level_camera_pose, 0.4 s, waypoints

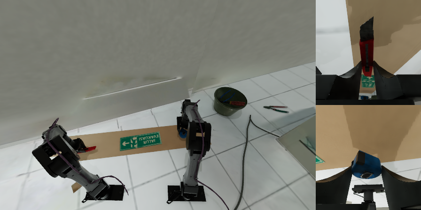R 192 820 441, 0 100 -2, 100 0 -8, 64. L -487 829 315, 4 100 -2, -24 3 97, 25. Camera 895, 0 76 65, 100 -1 0
R548705360500600498600500492064 L378707329504600498476503597025

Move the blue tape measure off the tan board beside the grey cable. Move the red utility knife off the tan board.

R569704335499600498590500457022 L356705295502600500472501596000
